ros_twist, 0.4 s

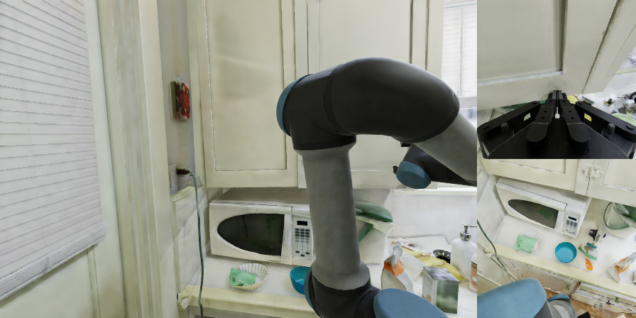R 228 -526 382, 47 -63 -62, -81 -59 -1, 1. Camera -157 427 554, 85 -52 -9, -52 -85 -3

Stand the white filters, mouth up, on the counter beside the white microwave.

twist: {linear: {x: -0.011, y: 0.015, z: 0.021}, angular: {x: 0.00, y: 0.00, z: 0.00}}
gripper: {position: 0.015}
